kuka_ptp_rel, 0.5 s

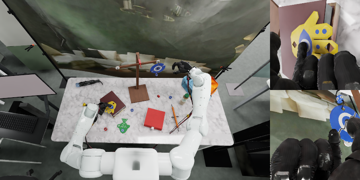R joints -29 -54 72 -54 -27 -27 41, 656 -287 408, -5 72 -69, -100 -7 0, 22, tips -22 -150 180, -17 -170 174, -14 -128 91, -2 -131 77, 6 -133 70. L joints 82 -44 -74 -92 -10 46 -29, 470 243 109, 21 -95 -24, 30 30 -91, 39, tips -41 139 197, -22 179 196, -29 126 96, -17 127 82, -2 122 75. Camera -26 -5 1291, 49 2 -87, 1 -100 -1

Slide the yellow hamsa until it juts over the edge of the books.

R: GRIP(26.0)
L: PTP_REL {A1 1.28, A2 0.86, A3 -0.81, A4 -0.59, A5 -0.65, A6 -0.53, A7 0.06}
L: GRIP(39.2)
